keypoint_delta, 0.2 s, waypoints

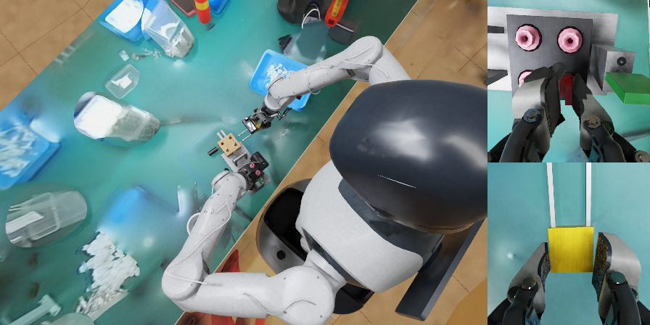R 68 1166 413, -35 90 -25, -59 -1 81, 39. L 38 1092 162, 33 90 28, 65 0 -76, 5. Camera 1179, 1 98 20, 100 -1 0

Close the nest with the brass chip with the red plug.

R501502499494500511510500490 L499508498496500506503500498
